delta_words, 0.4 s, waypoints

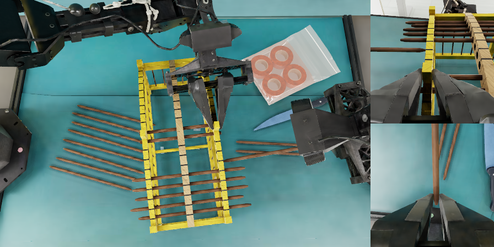R 257 513 124, -3 100 3, -16 -3 99, 5. L 52 504 157, 14 31 -94, -99 2 -15, 9. Camera 694, -1 96 29, 100 1 0

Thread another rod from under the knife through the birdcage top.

R left 11 up 3 near 1 tipleft 1 close 5 L down 12 away 2 tipaway 1 tipleft 1 close 9
